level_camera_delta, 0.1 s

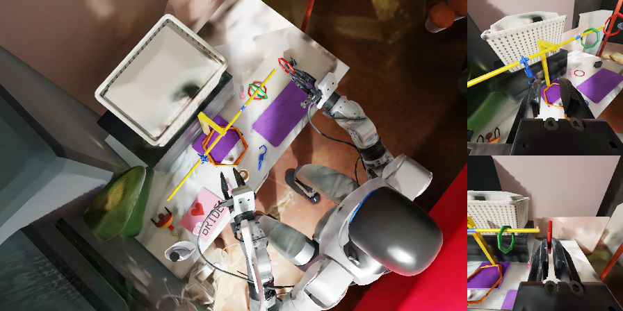R 156 940 341, -78 3 63, 63 0 78, 6. L -10 955 84, -32 22 92, 94 16 30, 25. Camera 1170, 0 99 14, 100 0 0

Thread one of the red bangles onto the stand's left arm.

R518495481503493498494 L516489504494519507499
